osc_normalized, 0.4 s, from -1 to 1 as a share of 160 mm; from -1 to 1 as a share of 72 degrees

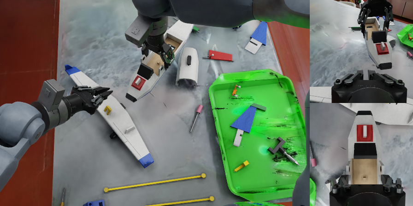R 561 -150 119, -2 -4 -100, 84 55 -4, 72. L 521 23 129, 33 -72 -61, -91 -42 1, 13. Camera 113 41 900, 38 -16 -91, -38 -92 0

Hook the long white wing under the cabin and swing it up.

[0.000, 0.000, 0.000, 0.000, 0.000, 0.000, 0.40, 0.249, 0.389, -0.268, 0.192, 0.081, -0.093, 0.64]
